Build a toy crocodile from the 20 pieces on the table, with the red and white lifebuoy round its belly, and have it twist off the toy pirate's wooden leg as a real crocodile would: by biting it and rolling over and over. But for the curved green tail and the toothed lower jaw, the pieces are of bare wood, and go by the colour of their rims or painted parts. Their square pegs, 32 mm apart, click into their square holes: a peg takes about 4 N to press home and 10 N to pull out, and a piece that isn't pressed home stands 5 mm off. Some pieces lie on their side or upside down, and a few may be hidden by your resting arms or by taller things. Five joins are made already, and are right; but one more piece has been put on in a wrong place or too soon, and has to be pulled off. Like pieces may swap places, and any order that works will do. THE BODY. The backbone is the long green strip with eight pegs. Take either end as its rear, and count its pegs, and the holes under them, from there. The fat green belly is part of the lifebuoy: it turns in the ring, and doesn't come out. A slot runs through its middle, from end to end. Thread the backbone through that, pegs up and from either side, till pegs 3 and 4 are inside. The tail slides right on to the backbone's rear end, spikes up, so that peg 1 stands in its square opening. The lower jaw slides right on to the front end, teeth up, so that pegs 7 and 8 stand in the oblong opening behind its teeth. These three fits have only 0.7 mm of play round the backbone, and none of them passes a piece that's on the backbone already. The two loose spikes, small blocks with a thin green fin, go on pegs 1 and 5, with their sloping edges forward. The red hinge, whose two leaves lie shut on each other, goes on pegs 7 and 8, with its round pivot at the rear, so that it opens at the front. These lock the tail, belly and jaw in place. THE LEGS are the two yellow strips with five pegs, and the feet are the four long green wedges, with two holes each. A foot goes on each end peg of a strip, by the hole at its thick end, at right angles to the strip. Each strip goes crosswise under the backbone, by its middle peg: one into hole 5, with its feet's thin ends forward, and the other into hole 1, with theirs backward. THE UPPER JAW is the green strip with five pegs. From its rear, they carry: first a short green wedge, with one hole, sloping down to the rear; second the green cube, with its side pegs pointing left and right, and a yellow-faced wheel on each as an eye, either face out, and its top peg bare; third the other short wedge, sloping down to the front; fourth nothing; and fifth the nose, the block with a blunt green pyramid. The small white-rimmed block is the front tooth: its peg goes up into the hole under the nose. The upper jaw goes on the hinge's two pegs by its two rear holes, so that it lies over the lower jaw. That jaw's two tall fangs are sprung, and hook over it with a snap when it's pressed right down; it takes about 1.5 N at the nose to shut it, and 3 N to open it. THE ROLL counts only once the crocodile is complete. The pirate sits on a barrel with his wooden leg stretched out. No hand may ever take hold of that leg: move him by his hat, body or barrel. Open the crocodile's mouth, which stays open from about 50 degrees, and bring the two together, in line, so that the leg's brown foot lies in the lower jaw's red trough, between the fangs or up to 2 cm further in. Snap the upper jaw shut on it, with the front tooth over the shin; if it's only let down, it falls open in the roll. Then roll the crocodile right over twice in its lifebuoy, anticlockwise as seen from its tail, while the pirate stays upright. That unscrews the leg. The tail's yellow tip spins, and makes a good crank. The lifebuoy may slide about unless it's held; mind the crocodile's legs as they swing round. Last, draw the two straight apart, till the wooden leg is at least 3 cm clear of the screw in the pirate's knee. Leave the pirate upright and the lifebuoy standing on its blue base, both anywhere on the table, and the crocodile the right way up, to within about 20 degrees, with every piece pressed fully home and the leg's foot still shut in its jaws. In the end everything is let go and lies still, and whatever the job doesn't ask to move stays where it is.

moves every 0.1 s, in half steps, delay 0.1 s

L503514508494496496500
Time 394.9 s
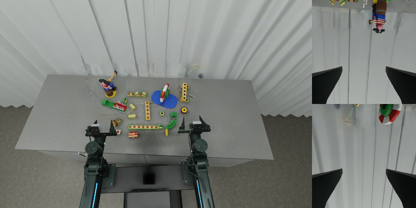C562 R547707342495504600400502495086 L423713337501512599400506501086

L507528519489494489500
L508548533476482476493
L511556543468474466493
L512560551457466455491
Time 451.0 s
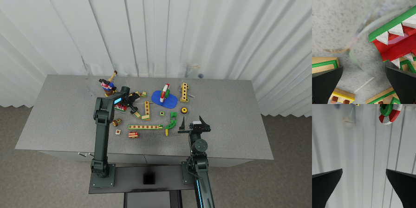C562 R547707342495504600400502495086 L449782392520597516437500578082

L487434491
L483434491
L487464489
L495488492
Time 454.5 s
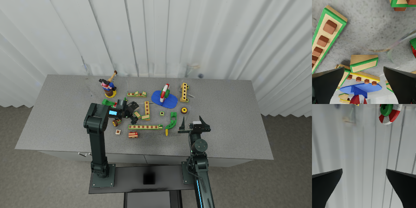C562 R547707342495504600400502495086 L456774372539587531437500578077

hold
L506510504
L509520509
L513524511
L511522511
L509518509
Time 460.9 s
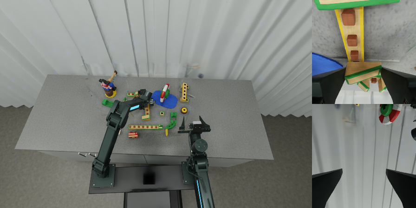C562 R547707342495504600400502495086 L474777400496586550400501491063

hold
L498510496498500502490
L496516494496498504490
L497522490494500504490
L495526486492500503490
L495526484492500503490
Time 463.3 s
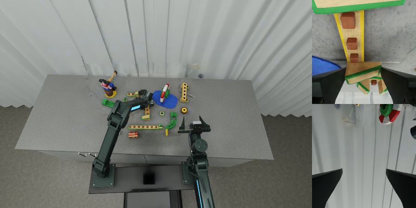C562 R547707342495504600400502495086 L474778400494586550401499490063

L500498502500500500519
L500500502500500500514
hold
hold
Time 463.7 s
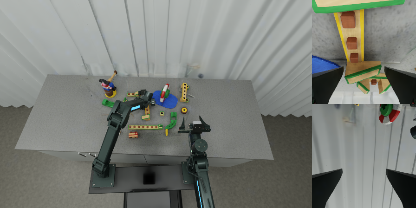C562 R547707342495504600400502495086 L474778400494586551401499490080

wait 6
R492512505491498511500 L501488492
R483524509484494521500 L501476484
R465546511467496544492 L502452466500510500500
R447562514451498563492 L507432454502520500500
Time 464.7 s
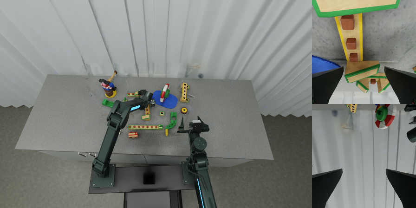C562 R545711343492512599401493493085 L474776398493586550400498491080

R443568514441506570492 L505440432502556500491
R449568512437514570500 L502454416500586498491
R453560511435522565494 L498476414500604500490
R453560509433526561495 L498484420504608498494
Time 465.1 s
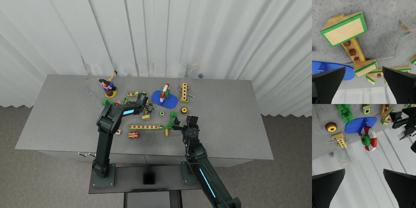C562 R532725345482548586414450510074 L472767381515588546406499534070

R453560509432532555493 L502492422504610498492
R451562506430536551500 L500496420502610498494
R452562504429544541494 L500500414502610498492
R452564502427548535500 L497504402500612498494
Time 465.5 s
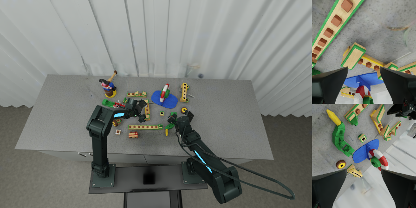C562 R524735347479572566434440545066 L470766369538587530439499579061

R454570501426554523494 L504518396500604498500
R454572501427558515500 L508528394500596496500
R452578499430564503500 L517532429498560496500
R450582498430568495500 L523528464498528494500
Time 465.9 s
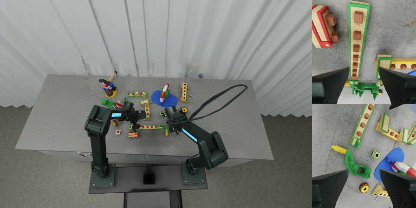C562 R512749350485594530467467589060 L469772352548588502497500600057

R454592495441564486500 L519512487498508494500
R460598493449558480500 L512500495500504494500
R483578487467536484500 L508494495498502494500
R503556486483518489500 L509496493498502494500
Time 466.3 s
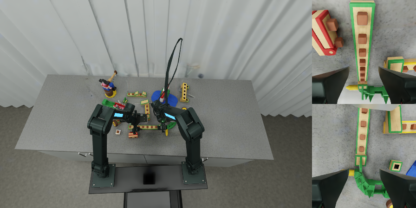C562 R503765351498600503497497600060 L470774351548588501500499600057

R511528487492506493500 L509496493498502494500
R509514491496502496500 L509494493498502494500
R509508493496502496500 L507496492
R509508491494500496500 L504496494
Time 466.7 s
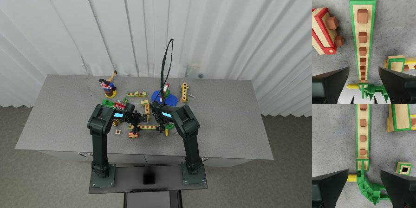C562 R503768351498600502500498600060 L471774351549587500500500600057

R509506491494500496500 L502498498
R511506489494500496500
R509506491496500496500
R507504492
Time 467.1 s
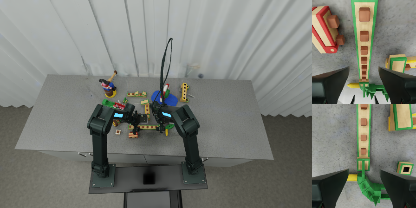C562 R504768351499600501500499600060 L472774350550587500501500600057

R504502496
hold
hold
hold
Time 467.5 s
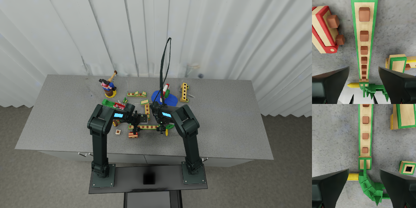C562 R504769350500600500500500600060 L472774350550586500501500600057

hold
hold
R500512500498502498500 L504510500
R502524502498504498500 L510520501
R502530502 L514528499
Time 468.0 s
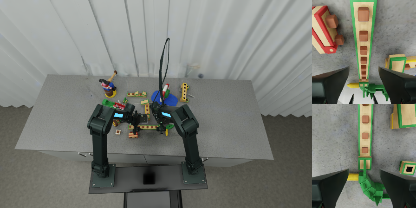C562 R504770350501600499500501600060 L472774351550586500501499600057

R500528504 L514526499
R500524504 L514522503
R500518504 L512518505
R500516504 L508516505
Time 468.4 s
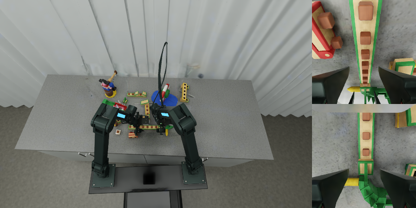C562 R504775350502600499501501600060 L475779350551586499502500600057

R502516504 L506516504
R502516502 L506516504
R502512504 L506514502
R500510504 L504510502
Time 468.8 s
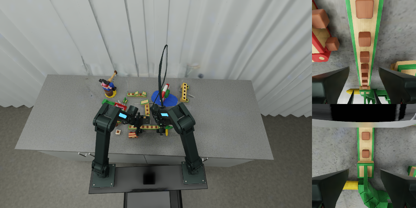C562 R505778350502600499501501600060 L476781350551586499502500600057

R500508504 L502508502
R500504504502502500460 L500506504500498504460
R500500502502500500460 L498506504500498504460
R500500502500500500469 L498506502500498504471
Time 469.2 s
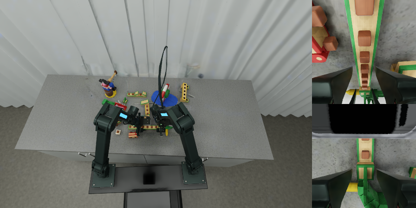C562 R505779350502600500501500600031 L477781350551586500502499600031

R500500500500500502486 L496506500500498504485
R500500500500500502486 L496506500500498504485
R498500500500500502486 L496506502500498504485
L496506502
L496504502
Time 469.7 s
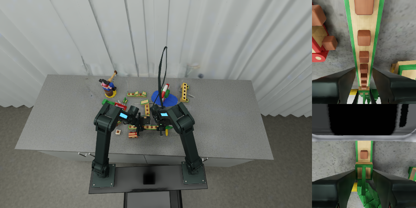C562 R505779350502600500501500600031 L477781350551586499502500600031

L496504502
L498504500
L498504500
L496504502
L496504502
L496504502
L488512495497498508490
L481522489495498512490
R498498504 L471532482493496518490
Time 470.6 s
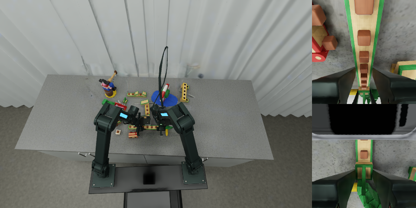C562 R505779350502600500502500600031 L477781350551586499502500600031

R498494506502500502490 L462542473492496523490
R495490508 L454548471490496527490
R493488512504500502490 L448552470490494531490
R493488510 L448552468490494531490
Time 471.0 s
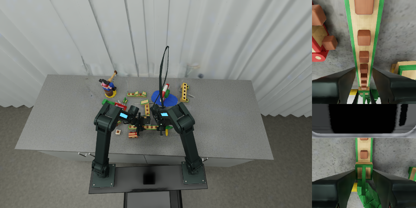C562 R505779350501600499502501600031 L477781350551586499502501600031

R493484512 L448550470492494529490
R491480513 L448550470492494529490
R491476511 L448550470492496529490
R493472512 L448550470492496531490
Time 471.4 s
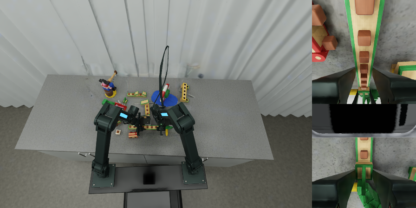C562 R505779350501600499502501600031 L477781350551586499501501600031

R493468512 L450550470492496531490
R493476510 L448550470492496531490
R500484500 L448550472492494531490
R504486494 L448550470492494531490
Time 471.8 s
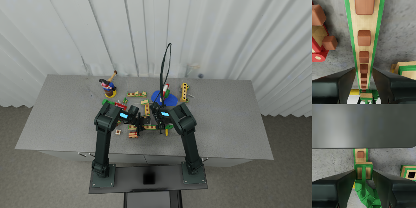C562 R503774352499600501502499600031 L477781350551586499501501600031

R504488494 L448550470492494531490
R504488494 L448550470492494531490
R504492496 L448550472492494529490
R502494498 L448550472492496531490
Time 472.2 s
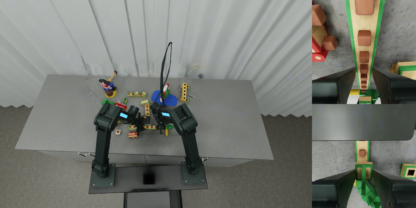C562 R504772351499600501502499600031 L477782350551586499501501600031

R502496500 L448550470492496531490
L448550470492496531490
R502496500 L448550472492496529490
L448550470492496529490
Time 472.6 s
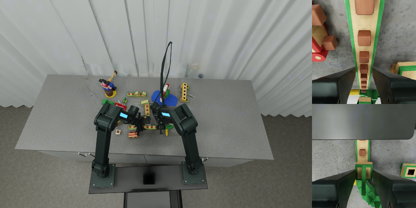C562 R504772351499600501501499600031 L477782350551586498501501600031

L448550470492496529490
L450548470492496529490
L450548470492496529490
L450550470492496529490
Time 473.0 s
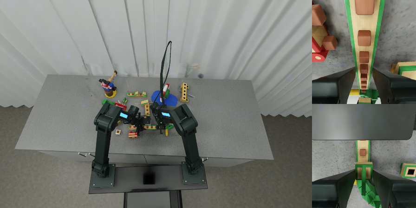C562 R504772351500600501501499600031 L477782350551586498501501600031

L448550470492496529490
L450548470492496529490
L450548470492496529490
L475520490499498516490
L501490510506500500490
L499494508506500500519
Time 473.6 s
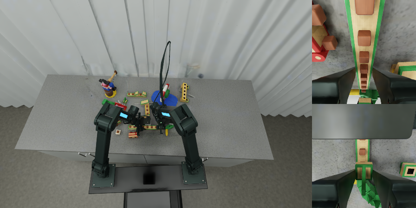C562 R504772351500600501501499600031 L477782350551586498501501600031

L496502502502500502519
L498500500500500500514
L504496498
L504494498
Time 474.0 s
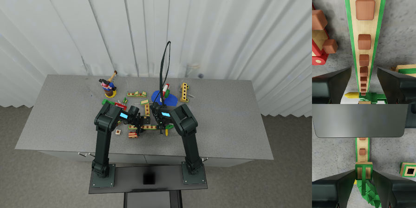C562 R504772351500600501501499600031 L476783351549587500501500600048

L504494498
L504494498
L504494498
L504496500
L502498500
hold
